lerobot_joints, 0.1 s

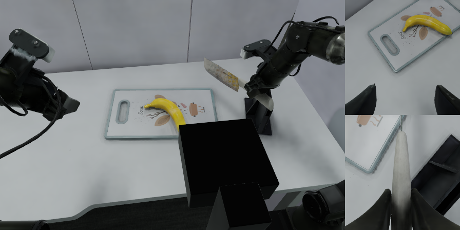R joints 7 85 -59 9 53 -25, 312 -243 172, 27 17 -95, 45 -89 -3, 18. L joints -5 48 -55 -19 64 42, 211 213 305, 54 -35 -77, -65 -75 -12, 59. Camera -164 37 659, 65 -7 -76, -11 -99 0
{"right_j1.pos": 6.8, "right_j2.pos": 84.7, "right_j3.pos": -59.0, "right_j4.pos": 8.9, "right_j5.pos": 52.9, "right_j6.pos": -24.6, "right_grip.pos": 18, "left_j1.pos": -5.4, "left_j2.pos": 48.4, "left_j3.pos": -55.4, "left_j4.pos": -19.2, "left_j5.pos": 64.1, "left_j6.pos": 41.5, "left_grip.pos": 59}

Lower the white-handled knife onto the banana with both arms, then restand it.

{"right_j1.pos": 8.1, "right_j2.pos": 78.0, "right_j3.pos": -55.7, "right_j4.pos": 2.6, "right_j5.pos": 51.5, "right_j6.pos": -9.1, "right_grip.pos": 0, "left_j1.pos": -5.2, "left_j2.pos": 47.1, "left_j3.pos": -55.0, "left_j4.pos": -18.2, "left_j5.pos": 64.0, "left_j6.pos": 39.6, "left_grip.pos": 60}
